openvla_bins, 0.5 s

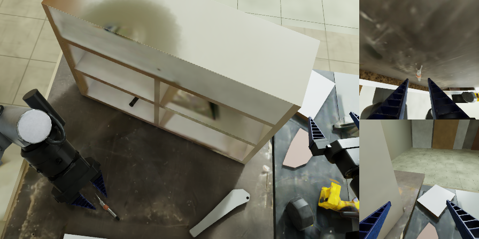R 354 -5 707, -17 -77 61, 99 -11 13, 103. L -206 205 772, 37 69 62, 65 -67 36, 38. Camera 829, 8 -41 -91

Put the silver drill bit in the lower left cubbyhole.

128 128 128 128 128 128 255 129 133 135 128 128 128 96
